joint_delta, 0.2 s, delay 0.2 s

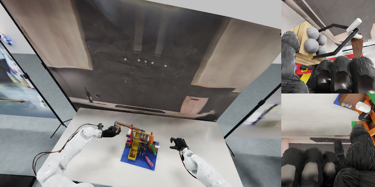R joints -63 3 31 -121 2 10 -14, 419 -276 226, 15 69 -71, -98 22 1, 30, tips -7 -121 184, -10 -167 183, -4 -125 121, 9 -127 111, 20 -126 101. L joints 42 -28 -30 -87 135 6 54, 534 190 257, 80 -19 -56, -21 -98 3, 51, tips -7 109 190, -10 177 188, 1 125 124, 13 124 111, 23 124 101. Camera -57 -39 1274, 71 3 -71, 5 -100 1

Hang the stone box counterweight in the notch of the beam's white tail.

R500500500500500500500504t500500500l500500500 L509494506512506511496450t499501500m500500500l500500500
